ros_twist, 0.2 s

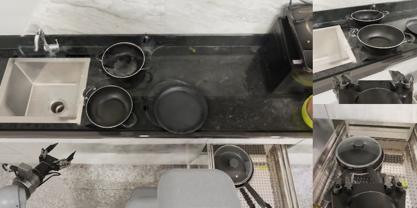R 101 -427 279, 72 15 -68, 18 -98 -3, 58. L 298 441 535, 76 -31 -58, -37 -93 1, 88. Camera 25 33 1555, 43 2 -90, 1 -100 -2

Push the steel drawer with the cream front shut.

right_twist: {linear: {x: -0.268, y: -0.049, z: 0.064}, angular: {x: -0.17, y: 0.42, z: -0.60}}
right_gripper: {position: 0.051}
left_twist: {linear: {x: 0.000, y: 0.000, z: 0.000}, angular: {x: 0.00, y: 0.00, z: 0.00}}
left_gripper: {position: 0.088}
